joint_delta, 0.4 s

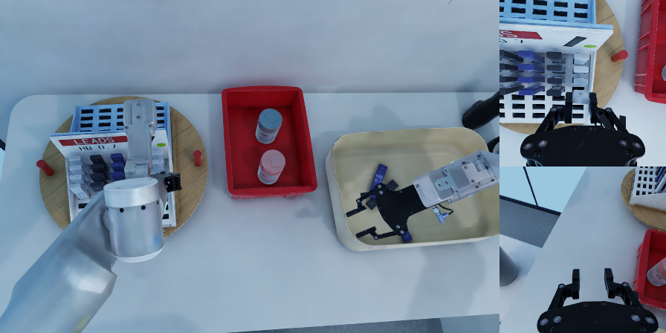R joints 99 33 -121 -62 73 -20 72, 457 -56 193, -26 79 -55, 93 36 8, 31. L joints -82 55 79 -95 -136 42 63, 543 291 173, 50 3 -87, 10 -100 2, 19. Camera 300 203 868, 35 -10 -93, -3 -99 10

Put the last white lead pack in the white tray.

R500501499499501499500500 L504493505502516494499488
